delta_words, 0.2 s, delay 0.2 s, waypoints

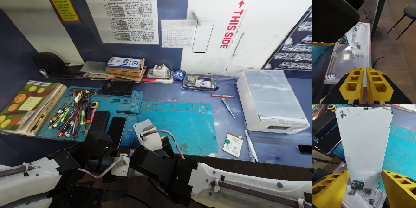R -44 510 143, -32 71 63, 90 1 44, 67. L -125 564 66, 69 72 -6, -8 -1 -100, 4. Camera 560, -4 84 54, 100 5 0

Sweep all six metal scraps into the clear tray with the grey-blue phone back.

R right 20 up 20 near 20 tipnear 1 cw 2 tipright 1 close 20 L right 1 up 1 near 2 tipaway 0 close 4
